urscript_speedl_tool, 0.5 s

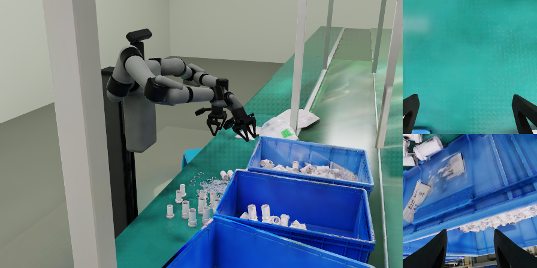R 209 640 1715, 43 85 -31, 71 -10 70, 43. L 77 708 1989, 1 100 -1, 32 1 95, 89. Camera 848, 0 34 94, 100 0 0

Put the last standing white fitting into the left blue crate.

speedl(in_tool([0.100, 0.010, 0.075, -0.01, 0.11, -0.28]), a=5) # right
rq_move(130) # right
speedl(in_tool([0.000, 0.000, 0.000, 0.00, 0.00, 0.00]), a=5) # left
rq_move(3) # left
